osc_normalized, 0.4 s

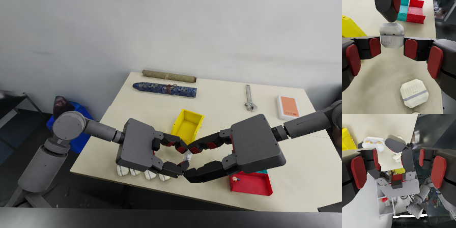R 417 -64 869, 0 79 -61, -97 16 21, 106. L 457 -51 794, 0 -81 -58, -100 0 0, 29. Base. Camera 138 0 1439, 67 2 -74, 2 -100 -1

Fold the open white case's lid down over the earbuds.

[-0.006, 0.007, -0.045, 0.002, -0.006, 0.002, -1.00, 0.000, 0.000, 0.000, 0.000, 0.000, 0.000, 0.64, 0.000, 0.000, 0.000]
